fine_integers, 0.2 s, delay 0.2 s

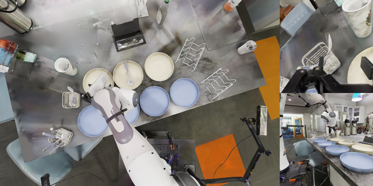R 539 476 175, 18 84 -51, 78 -44 -45, 70. Camera 450 206 988, 10 -6 -99, 2 -100 6
53908,47559,17540,-20141,-8599,-7214,6988

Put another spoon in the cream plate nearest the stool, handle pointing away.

53642,49958,16185,-19389,-8837,-7316,7013
